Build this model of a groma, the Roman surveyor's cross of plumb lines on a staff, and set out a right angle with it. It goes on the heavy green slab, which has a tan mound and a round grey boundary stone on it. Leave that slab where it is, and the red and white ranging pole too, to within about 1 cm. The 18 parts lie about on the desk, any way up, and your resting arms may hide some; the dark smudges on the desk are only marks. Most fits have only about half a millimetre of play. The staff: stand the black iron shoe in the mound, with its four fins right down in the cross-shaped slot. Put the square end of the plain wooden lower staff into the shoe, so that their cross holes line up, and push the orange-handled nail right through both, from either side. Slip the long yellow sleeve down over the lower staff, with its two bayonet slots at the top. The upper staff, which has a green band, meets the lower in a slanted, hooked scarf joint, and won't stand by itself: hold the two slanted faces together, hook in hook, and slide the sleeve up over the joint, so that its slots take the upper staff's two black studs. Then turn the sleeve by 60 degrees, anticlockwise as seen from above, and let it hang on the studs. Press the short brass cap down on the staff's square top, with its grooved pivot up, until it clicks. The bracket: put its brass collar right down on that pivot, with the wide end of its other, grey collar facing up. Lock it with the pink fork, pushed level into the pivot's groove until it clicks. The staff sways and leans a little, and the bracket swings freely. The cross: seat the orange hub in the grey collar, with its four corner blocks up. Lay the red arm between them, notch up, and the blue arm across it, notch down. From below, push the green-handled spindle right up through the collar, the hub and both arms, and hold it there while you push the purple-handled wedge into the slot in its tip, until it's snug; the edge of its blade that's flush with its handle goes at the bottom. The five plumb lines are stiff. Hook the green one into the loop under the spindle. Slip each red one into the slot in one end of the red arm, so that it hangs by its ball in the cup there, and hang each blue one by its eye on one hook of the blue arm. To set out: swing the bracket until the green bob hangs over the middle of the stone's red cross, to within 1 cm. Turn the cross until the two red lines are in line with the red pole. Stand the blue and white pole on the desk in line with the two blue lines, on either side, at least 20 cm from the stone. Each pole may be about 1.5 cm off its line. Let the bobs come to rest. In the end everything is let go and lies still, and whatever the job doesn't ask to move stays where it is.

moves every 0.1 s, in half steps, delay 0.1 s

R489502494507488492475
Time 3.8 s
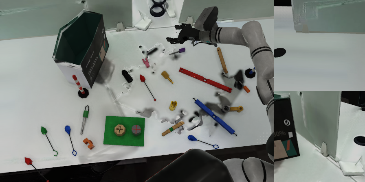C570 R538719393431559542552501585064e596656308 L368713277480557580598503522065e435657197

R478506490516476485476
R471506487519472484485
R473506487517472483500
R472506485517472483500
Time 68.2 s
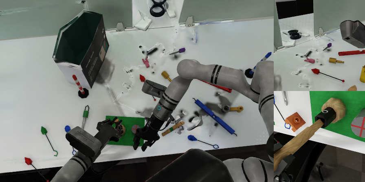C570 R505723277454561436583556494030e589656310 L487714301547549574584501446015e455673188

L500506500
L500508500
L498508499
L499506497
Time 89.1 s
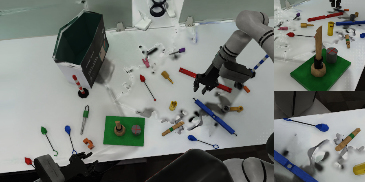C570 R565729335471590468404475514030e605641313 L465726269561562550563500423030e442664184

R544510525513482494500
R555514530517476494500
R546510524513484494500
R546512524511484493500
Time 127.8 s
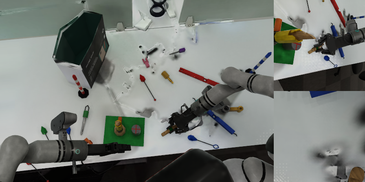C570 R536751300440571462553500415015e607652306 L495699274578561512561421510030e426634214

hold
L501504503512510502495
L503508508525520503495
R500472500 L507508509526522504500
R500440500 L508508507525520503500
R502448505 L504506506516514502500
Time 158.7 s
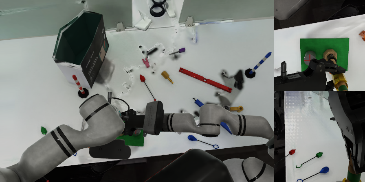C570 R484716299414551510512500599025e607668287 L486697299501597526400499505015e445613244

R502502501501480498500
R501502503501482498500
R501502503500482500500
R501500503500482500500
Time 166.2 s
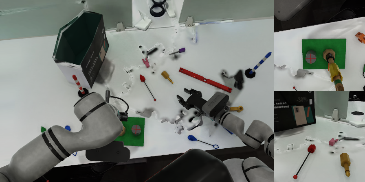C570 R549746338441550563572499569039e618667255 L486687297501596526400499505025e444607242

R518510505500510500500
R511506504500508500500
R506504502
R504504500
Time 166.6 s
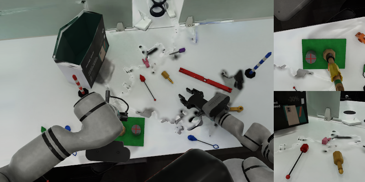C570 R551747339444550566576499565039e616668252 L486687297501596526400499505025e444607242

R504502500
R504502500
R504502500
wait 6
R481500523
R461500547
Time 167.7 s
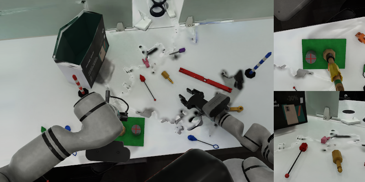C570 R552747339444550566576499565039e616668252 L486687297501596526400499505025e444607242

R449496555
R450498554
R452500552
R454498547
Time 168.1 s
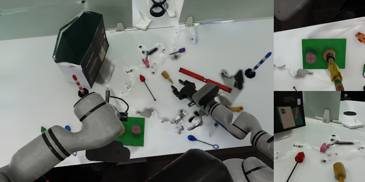C570 R543748350445551566577499564039e611672261 L486687297501596526400499505025e444607242

R470498529
R476504523
R480510524
R476506523
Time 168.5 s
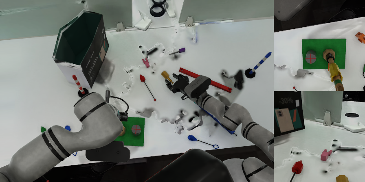C570 R538749357445551566577499564039e607674268 L486687297501596526400499505025e444607242

R478504517
R484504513
R485502511
R488500508
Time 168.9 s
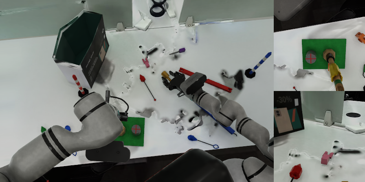C570 R535750360445551566577499564039e603675271 L486687297501596526400499505025e444607242

R488500508499500502491
R490504509499500502491
R489504511499500502494
R491502507
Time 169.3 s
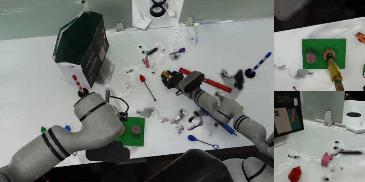C570 R533751362445551566577499564031e601676273 L486687297501596526400499505025e444607242

R494498504501500503469
R497498501502500501469
R497500501500498500479
R498500499500498500479
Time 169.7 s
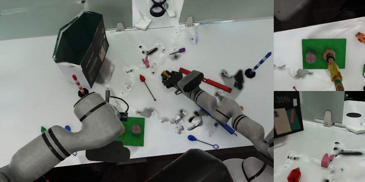C570 R532751363445550566577500564022e600676274 L486687297501596526400499505025e444607242

R498498499500500500479
hold
hold
hold
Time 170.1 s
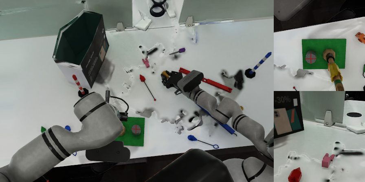C570 R532751363445550566577500564022e600676274 L486687297501596526400499505025e444607242

hold
R499470502 L491494479
R499440502 L480490456504502500500
R504458501 L481494471
R509464499 L478494490513506494500
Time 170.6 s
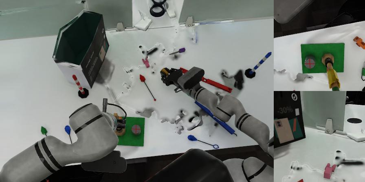C570 R531744363444549566577501564022e605674273 L484686291501596527400499506025e440606238

R505446498 L477488493526514488500
R501456503 L475494493518506492500
R506492500 L478496500518506492500
R505506498 L486492503528514489500
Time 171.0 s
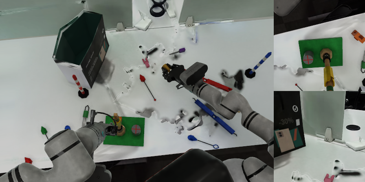C570 R532736363444550567577500564022e610672273 L480685290509591539401503515025e430608226

L475494499530514490500
L476494502531514492500
L479494505532512495500
L483494504532514495500
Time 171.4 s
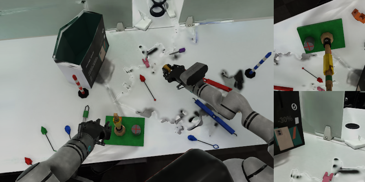C570 R532736363445550566577500564022e610671273 L478683291520580557404504528025e423615208

L486494503531514497500
L486494503531512497500
L490494503533514498500e507544419
L489496500532512499500e511538427
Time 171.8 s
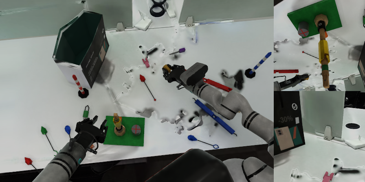C570 R532736363445550566577500564022e610671273 L476681292530563571409496541025e421622191

L490496503532510499500
L493496502532510501500
L491496501532510501500
L493494502533510502500
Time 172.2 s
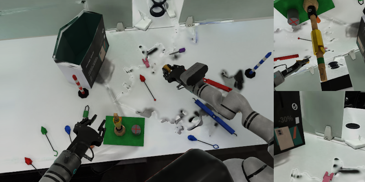C570 R532736363445550566577500564022e610671273 L475680292537545581414483548025e423627180

L493490502535510505500
L498488499535512505500
L501488498535512505500
L505486498536512505500
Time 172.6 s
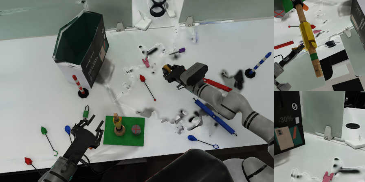C570 R532736363445550566577500564022e610671273 L474678292542525587419468549025e423627180

L507488494535510505500
L508488490535508503500
L509486486535508503500
L512488485535508503500
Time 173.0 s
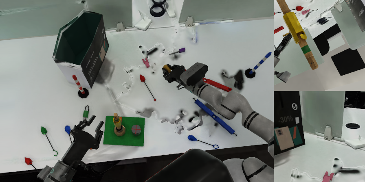C570 R532736363445550566577500564022e610671273 L475675291548504588424452544025e425636181

L513484482536508501500
L517482477537506499500
L519480473535504498500e532560499
L518480475529504496500
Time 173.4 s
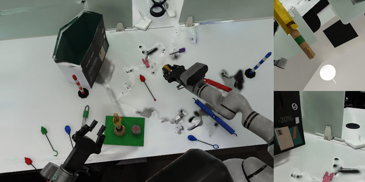C570 R532736363445550566577500564022e610671273 L478672286553482583427440533025e430647182

L514484480522502498500
L510486485518500498500
L508488486514500497500
L507492488511500498500
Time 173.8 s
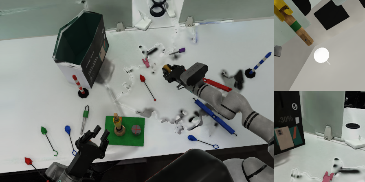C570 R532736363445550566577500564022e610671273 L480669283554470579427437525025e434654183

L506492489511500498500
L506492489511500498500
L506492489511500498500
L504494491509500499500
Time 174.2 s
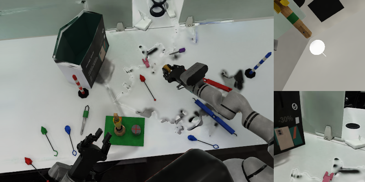C570 R532736363445550566577500564022e610671273 L482667280553462575426436520025e436658184

L501498496
hold
hold
hold
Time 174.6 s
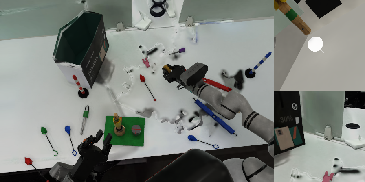C570 R532736363445550566577500564022e611670274 L482666279553460574426435518025e437659184

R491462484485502505490
R484424468469506509490
R485406466467508509490
R490416464467508507490
R484416464467508509490
